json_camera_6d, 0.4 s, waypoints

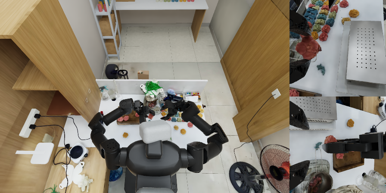R 140 158 1277, -61 36 71, 4 -88 48, 72. L 57 178 1324, 44 43 79, -89 32 33, 53. Camera 1395, -2 -53 -85
{"right": {"position": [0.140, 0.158, 1.277], "rotation": [-0.789, -0.319, -0.524, 0.039, -0.878, 0.477], "gripper": 0.072}, "left": {"position": [0.057, 0.178, 1.324], "rotation": [0.111, 0.846, -0.521, -0.891, 0.317, 0.325], "gripper": 0.053}}

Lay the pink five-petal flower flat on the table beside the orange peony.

{"right": {"position": [0.139, 0.158, 1.278], "rotation": [-0.789, -0.317, -0.527, 0.035, -0.879, 0.476], "gripper": 0.072}, "left": {"position": [0.109, 0.177, 1.315], "rotation": [-0.035, 0.878, -0.478, -0.848, 0.227, 0.479], "gripper": 0.034}}
